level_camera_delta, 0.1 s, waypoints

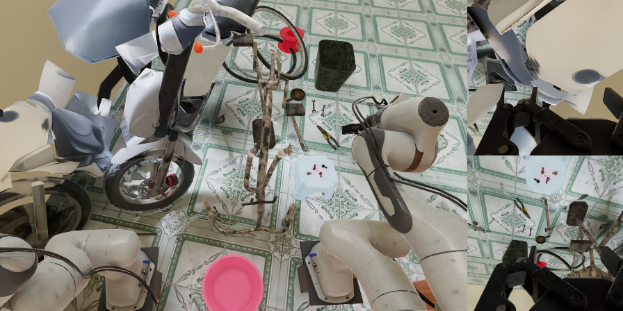R 440 727 553, -1 87 50, -100 2 -5, 88. L -724 603 513, 1 90 44, -100 1 1, 88. Camera 1424, 1 85 53, 100 -1 0

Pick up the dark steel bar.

L545512505489501496500
